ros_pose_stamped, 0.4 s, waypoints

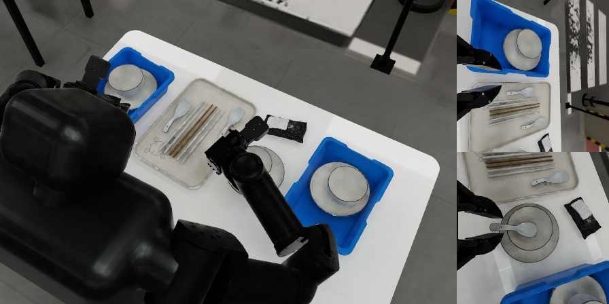R 419 -92 116, 28 4 -96, -29 -95 -12, 29. L 412 281 192, 64 -4 -77, -6 -100 0, 29. Camera -151 -386 1285, 45 25 -86, 49 -87 0
right_pose: {position: {x: 0.4188, y: -0.0923, z: 0.1158}, orientation: {x: -0.978, y: 0.156, z: -0.135, w: 0.042}}
right_gripper: {position: 0.0291}
left_pose: {position: {x: 0.4118, y: 0.2812, z: 0.1923}, orientation: {x: 0.939, y: -0.029, z: 0.341, w: 0.012}}
left_gripper: {position: 0.0290}

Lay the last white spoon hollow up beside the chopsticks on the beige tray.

right_pose: {position: {x: 0.4238, y: -0.0935, z: 0.0945}, orientation: {x: -0.978, y: 0.155, z: -0.136, w: 0.038}}
right_gripper: {position: 0.0302}
left_pose: {position: {x: 0.4118, y: 0.2811, z: 0.1923}, orientation: {x: 0.939, y: -0.029, z: 0.342, w: 0.012}}
left_gripper: {position: 0.0303}
